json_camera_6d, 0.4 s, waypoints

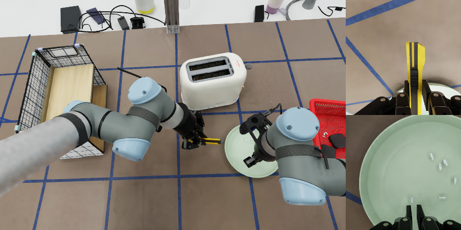R 276 147 748, 5 43 90, 86 -48 18, 11. L 98 82 746, 53 49 69, 30 -87 39, 20. Camera 799, -6 -43 -90
{"right": {"position": [0.276, 0.147, 0.748], "rotation": [-0.507, -0.768, 0.392, 0.860, -0.478, 0.175], "gripper": 0.011}, "left": {"position": [0.098, 0.082, 0.746], "rotation": [-0.796, 0.001, 0.605, 0.297, -0.871, 0.392], "gripper": 0.020}}

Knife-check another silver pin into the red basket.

{"right": {"position": [0.269, 0.146, 0.770], "rotation": [-0.509, -0.767, 0.391, 0.859, -0.480, 0.176], "gripper": 0.011}, "left": {"position": [0.098, 0.082, 0.746], "rotation": [-0.797, 0.002, 0.605, 0.296, -0.871, 0.393], "gripper": 0.000}}
